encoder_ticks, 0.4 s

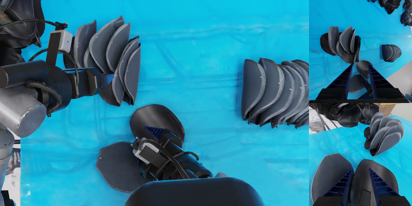R joints 8 -20 47 -120 4 41 -96, 269 39 47, 59 56 -58, 76 -63 16, 50. L joints -25 32 -4 -121 55 92 56, 394 112 191, 37 -49 -79, -14 -87 48, 46. Camera 146 13 1132, 19 -1 -98, -7 -100 0
2143,1819,2583,687,2099,2512,958,50,1763,2412,2008,673,2675,3100,2682,46

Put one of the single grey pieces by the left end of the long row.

2152,1809,2573,659,2096,2526,962,0,1783,2346,2067,679,2658,3136,2213,45
